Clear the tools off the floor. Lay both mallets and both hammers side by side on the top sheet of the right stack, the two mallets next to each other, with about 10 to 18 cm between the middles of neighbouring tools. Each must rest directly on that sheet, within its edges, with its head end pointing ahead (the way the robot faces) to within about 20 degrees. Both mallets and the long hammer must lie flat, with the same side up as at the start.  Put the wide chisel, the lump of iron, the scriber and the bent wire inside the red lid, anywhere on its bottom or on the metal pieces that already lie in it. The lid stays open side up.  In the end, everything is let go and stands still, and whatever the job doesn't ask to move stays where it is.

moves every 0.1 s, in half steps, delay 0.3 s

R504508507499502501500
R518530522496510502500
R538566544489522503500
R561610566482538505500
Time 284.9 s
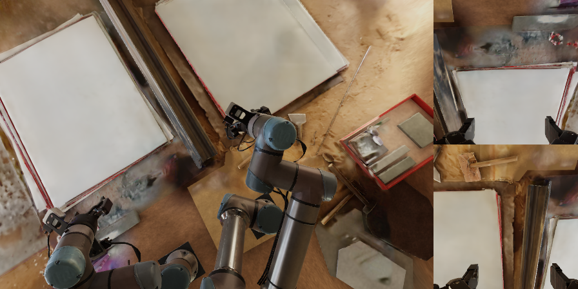C579 R517725319477589539414500450087 L394723246475588541414499449088

R586656584475554506500
R606702592469568509500
R587668571476556508500
R596700564472564509500
R603728548470572508500
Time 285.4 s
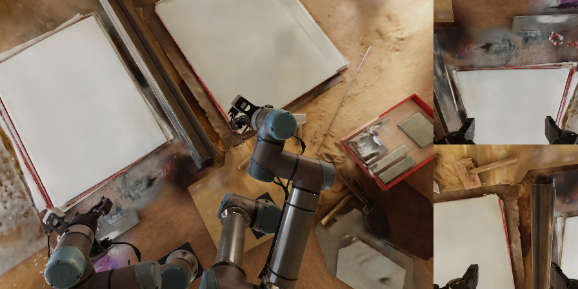C579 R524737326481591536408495462087 L394723246475588541414499449088

R584686533475560506500
R592718519470570505500
R595738496469578504500
R575694491475564503500
R576714470473572502500
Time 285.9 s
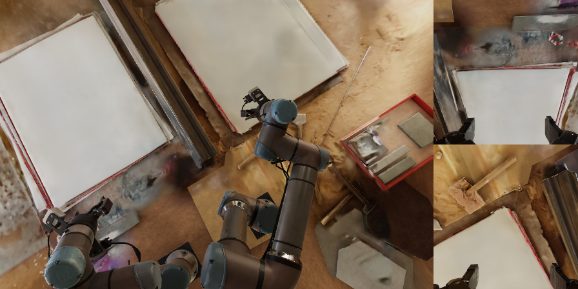C579 R538767336487595527401488497087 L394723246475588541414499449088

R571720446472576501500
R569732422469584501500
R560728402469586498500
R548708391472582498500
R535676390473572496500
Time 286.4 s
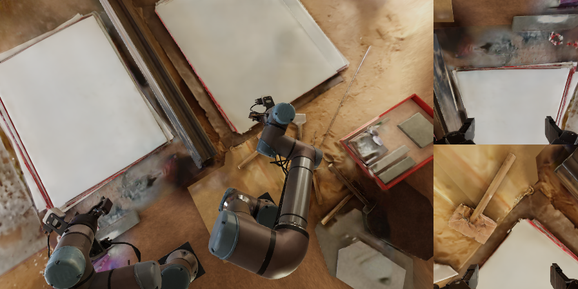C579 R551800334494598516407488535087 L394723246475588541414499449088

R524638402479560496500
R515598423484544496500
R509560450490528499500
R503534470496516499500
R504516484497508500500
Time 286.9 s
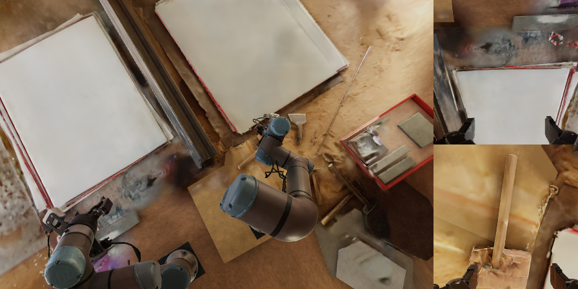C579 R558829319499600503428497570087 L394723246475588541414499449088

R501508493
R501504496
hold
hold
hold
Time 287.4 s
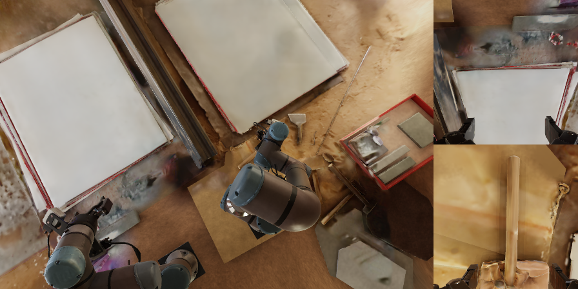C579 R558835315500600500435500576087 L394723246475588541414499449088

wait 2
R501510501500500500462
R500522503500500500462
R500532503500500500462
R500538503
R500542503500502500471
R500542503500502500485
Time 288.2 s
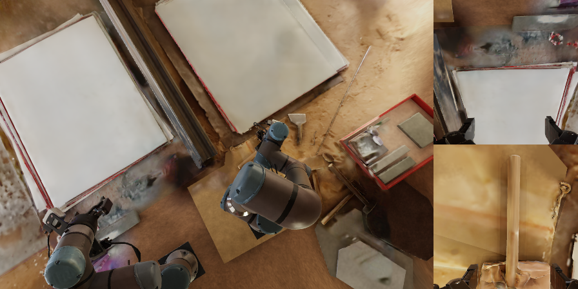C579 R559836314500600500435500576083 L394723246475588541414499449088

R500544503
R499544501
R499544501
R499544501
R499544501
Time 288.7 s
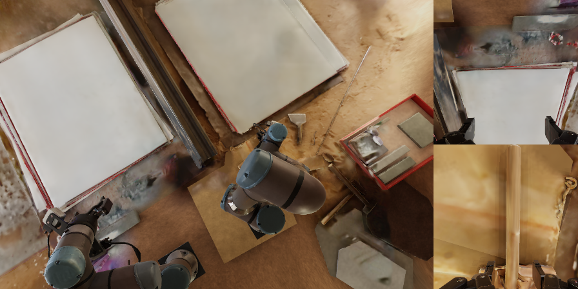C579 R559842315500600500436500577049 L394723246475588541414499449088

R499546501
R499540501
R499536499
R499528499
R499522499
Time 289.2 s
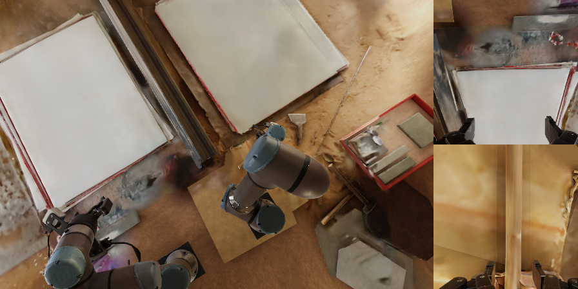C579 R559849315500600500436500577049 L394723246475588541414499449088

R500514500
R499508501
R499502501500498500460
R499500501500498500460
R499498501500498500460
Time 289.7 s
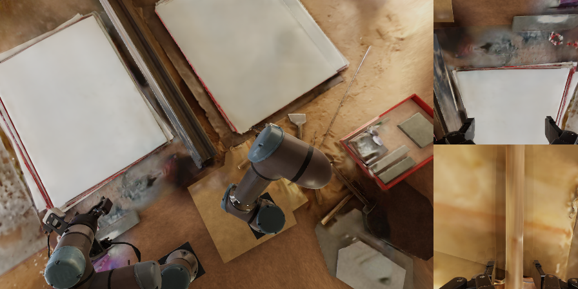C579 R559853315500600500436500577049 L394723246475588541414499449088

hold
R501496501500500500460
R501496501501500499473
R501494501501500499477
R501496501501500499477
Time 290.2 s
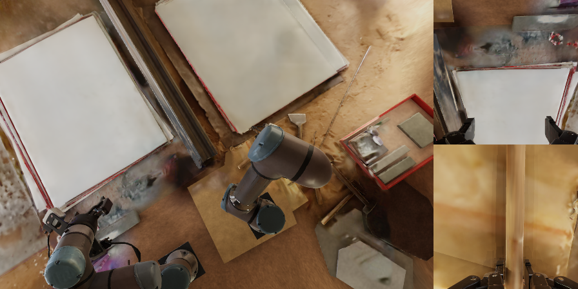C579 R558854315500600500436500577025 L394723246475588541414499449088

R501488501500500500477
R500482500
R500460500
R500442500
R499426513500496500490
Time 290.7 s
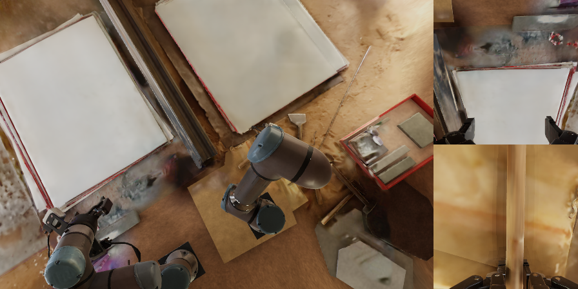C579 R559853315500600500436500576022 L394723246475588541414499449088

R499414524501492499490
R497408550503480500490
R496404571503468500490
R495402581503464500490
R492402584501462501490
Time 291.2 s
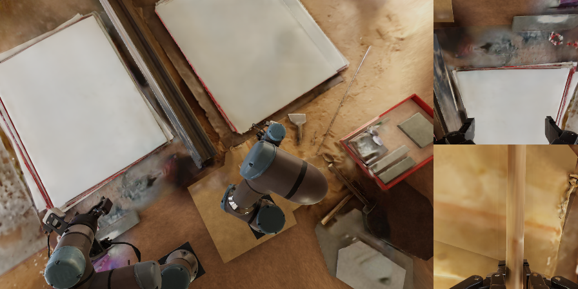C579 R558844316500600500434500575022 L394723246475588541414499449088

R495424564501472501490
R495448543501480501490
R496470524501490501490
R499484513
R499492507
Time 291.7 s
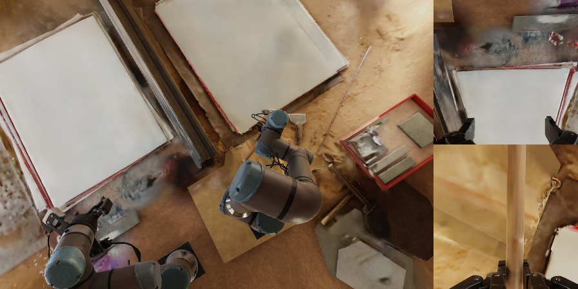C579 R558831327500600500423499563022 L394723246475588541414499449088

R499496504
R500498503
hold
hold
hold
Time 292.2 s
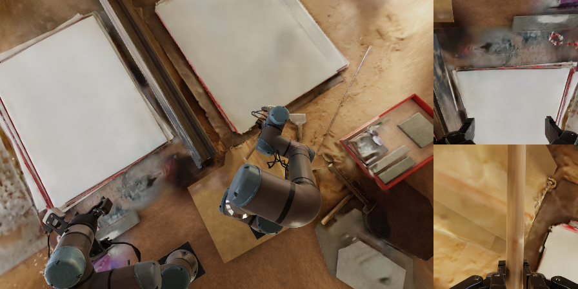C579 R557828329499600501420499561022 L394723246475588541414499449088

hold
R499500510500494500490
R493502543500480500490
R481506592501458501490
R461516648504432501490
R436528698504408501490
R405546736506388503490
R417542689504410501490
R390556699506402503490
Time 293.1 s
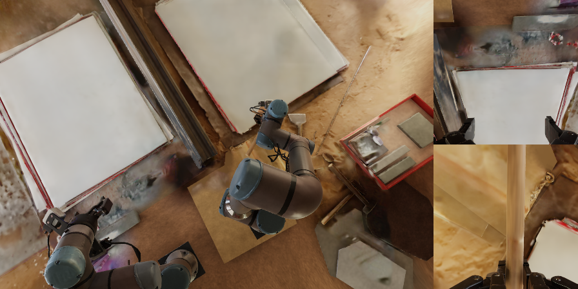C579 R556828339499600502412498548022 L394723246475588541414499449088

R365572697506398503490
R340586701506390503490
R368572653504412501490
R363576638504416501490
R375572611504428501490
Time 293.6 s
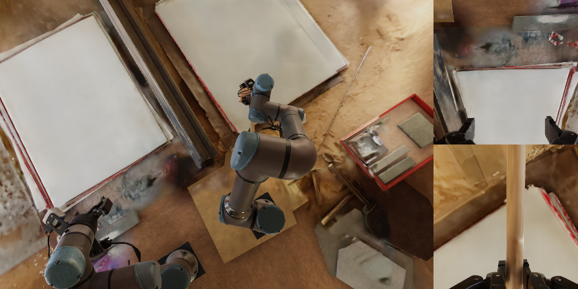C579 R541835371496600504400496497022 L394723246475588541414499449088

R393562586504442501490
R424546557501460501490
R451530534500476500490
R474516516500486500490
R487510507500494500490
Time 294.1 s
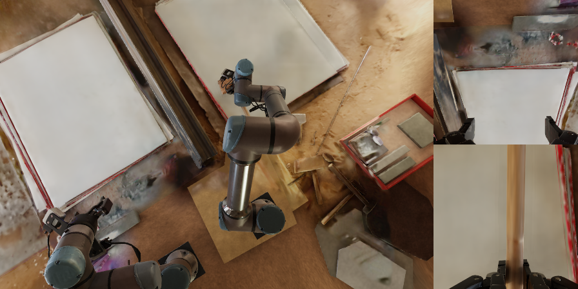C579 R522846391494600504410496456022 L394723246475588541414499449088

R493506502
R497504500
hold
hold
hold
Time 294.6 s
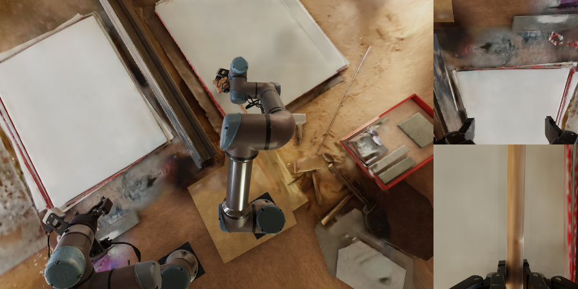C579 R518848395493600504414496449022 L394723246475588541414499449088

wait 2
R500502500
R500504500
R500506500
R501508499
R501508499
R501508499
R501508499
R500510497
R500510497
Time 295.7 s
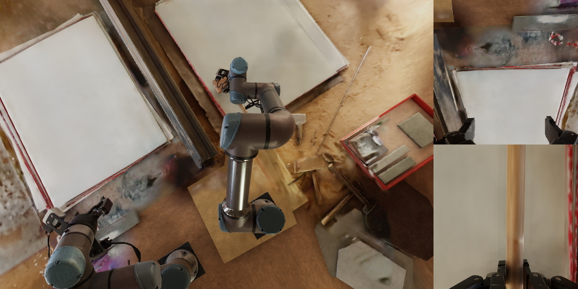C579 R517849395493600504414496449022 L394723246475588541414499449088

R500510497
R501510499
R501510499
R501510499
R500510500
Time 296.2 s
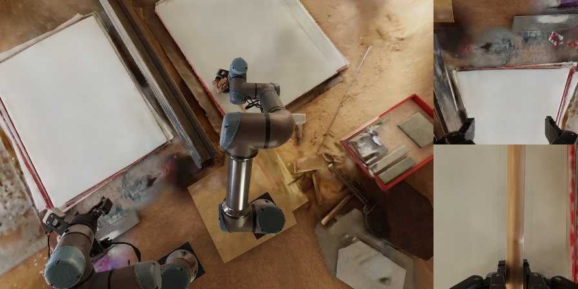C579 R517851395493600504414496449022 L394723246475588541414499449088

R500510500
R500510500
R500508500
R500508500
R500508500
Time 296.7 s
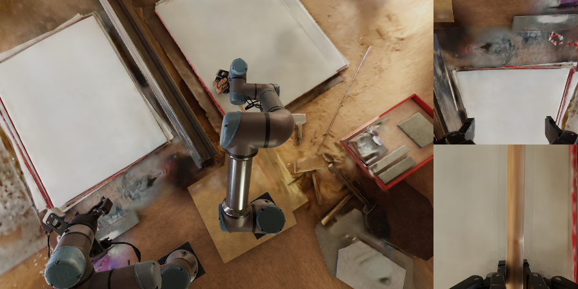C579 R517852395493600504414496449022 L394723246475588541414499449088

R500508500
R500508500
R500508500
R500508500
R500508500
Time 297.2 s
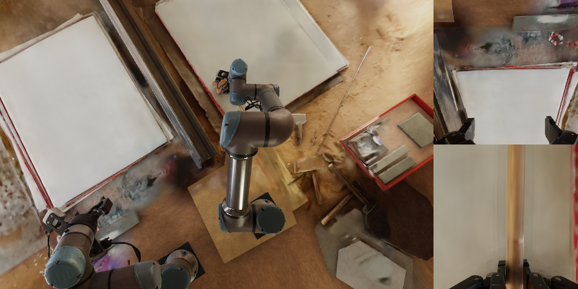C579 R517853395493600504414496449022 L394723246475588541414499449088

R500508500
R500508500
R500508500
R500508500
R500500500
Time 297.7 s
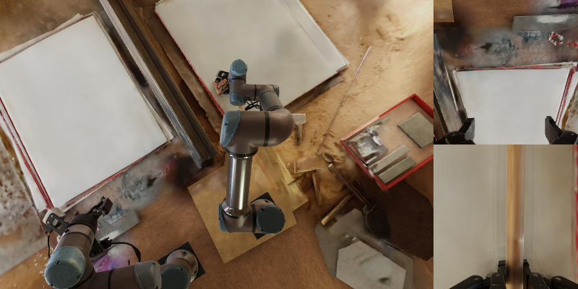C579 R517854395493600504414496449022 L394723246475588541414499449088

hold
hold
hold
R501498499500500500524
R501498499500500500524
R501496499500500500524
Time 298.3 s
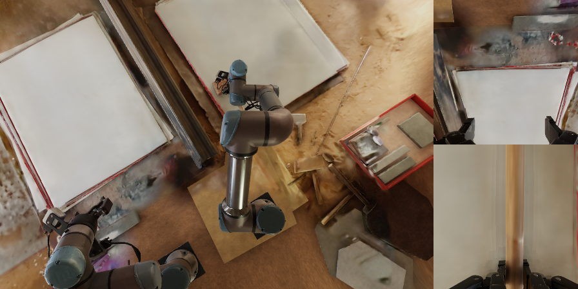C579 R517855395493600504414496449022 L394723246475588541414499449088

R500496500500500500524
R500498500500500500523
R501500499500500500508
R500494500
R500486500
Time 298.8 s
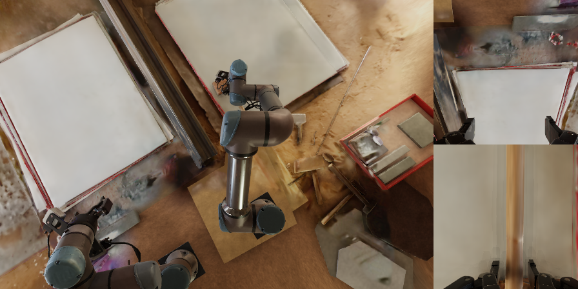C579 R517854395493600504414496449042 L394723246475588541414499449088

R500464500
R500446500
R514416500500504500500
R528394502500508500500
R558376503500518500500
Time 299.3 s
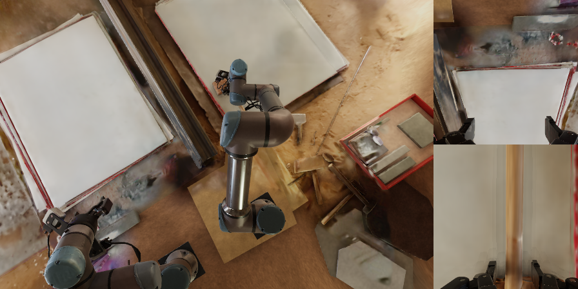C579 R517852395493600504414496449046 L394723246475588541414499449088

R584366505500524500500
R574396504500522500500
R557428504500516500500
R534458505500510500500
R518478504
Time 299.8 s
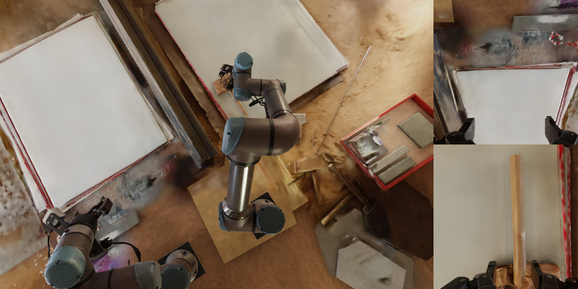C579 R523837395493600504411496454046 L394723246475588541414499449088

R509488503
R503494503
R500498503
R500500503
hold
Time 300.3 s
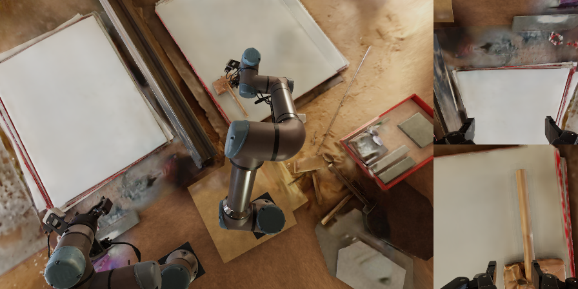C579 R529830395493600505409496459046 L394723246475588541414499449088

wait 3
R510502498499502499500
R538502498499510499500
R585500498497524500500
R641500494497542500500
R700498484497560500500
R757496465497578500500
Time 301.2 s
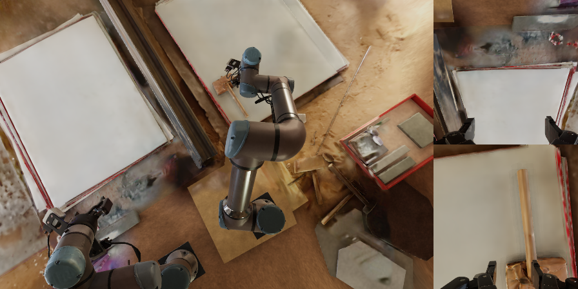C579 R530829396494600505408496461046 L394723246475588541414499449088

R713496468497564500500
R748494449497576500500
R781494422497588500500
R730496432497574500500
R769494400497588500500
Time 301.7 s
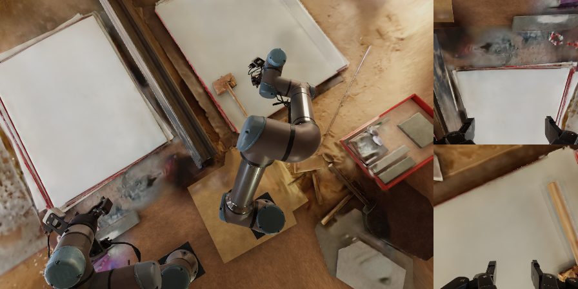C579 R559830393495600505401496490046 L394723246475588541414499449088

R699496419499566501500
R742496382497584500500
R683496403499564501500
R730496360497586500500
R674496387499566501500
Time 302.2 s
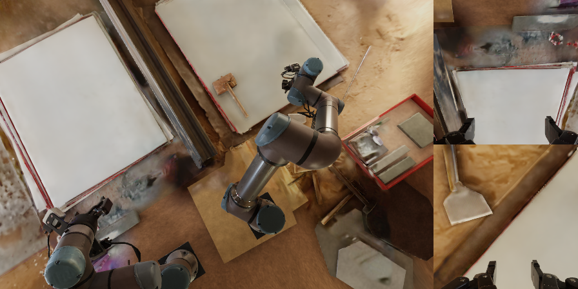C579 R596829382497600505405496531046 L394723246475588541414499449088

R719496336497588500500
R666496369499568501500
R703496315497588500500
R652496352499568501500
R682496297497588500500
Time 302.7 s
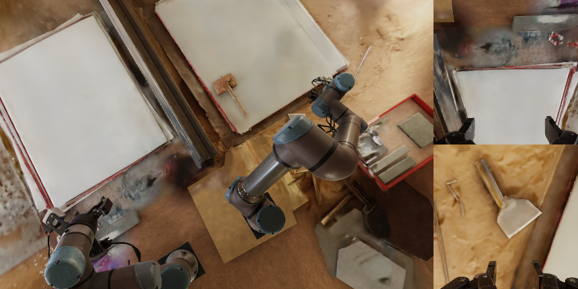C579 R627829364499600504424496565046 L394723246475588541414499449088

R635496341499568501500
R659496287497588500500
R616496334499568501500
R632496280499586501500
R633496238499600501500
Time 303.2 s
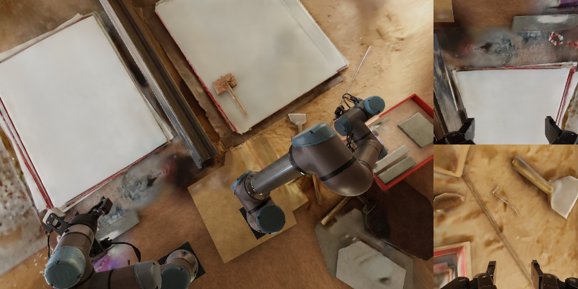C579 R654828339500600503456497590046 L394723246475588541414499449088

R605498280499582501500
R601498248497592500500
R585498233496596502500
R563498286499578501500
R552498274499582501500
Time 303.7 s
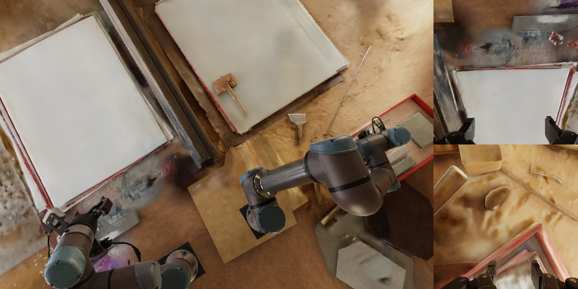C579 R673828306500600502500498600046 L394723246475588541414499449088

R537498276499580501500
R527498274499582501500
R516498289499576501500
R507498322499564501500
R499498367499548501500
